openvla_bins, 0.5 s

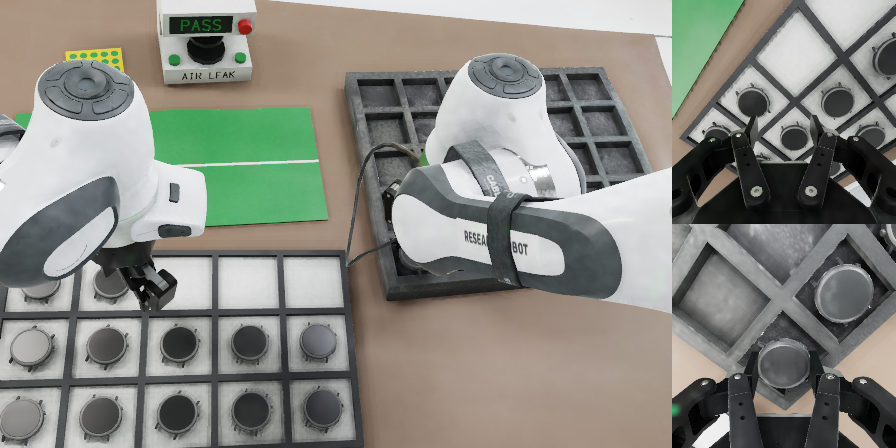R 107 37 954, -14 51 85, 77 60 -23, 46. L -238 71 835, -15 51 85, 75 62 -24, 60. Camera 858, 15 -51 -85

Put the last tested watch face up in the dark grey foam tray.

129 127 126 127 127 128 176 128 128 128 128 128 128 175
